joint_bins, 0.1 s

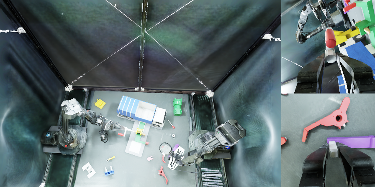R joints 33 -5 53 -24 40 86, -93 -234 29, 19 19 -96, 83 -55 6, 12. L joints 37 22 62 52 -87 111, 69 97 135, -27 -96 1, 41 -13 -90, 20. Camera -218 11 1257, 44 -2 -90, 3 -100 3

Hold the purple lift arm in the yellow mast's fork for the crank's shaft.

128 125 127 130 132 125 0 128 128 128 128 128 128 0
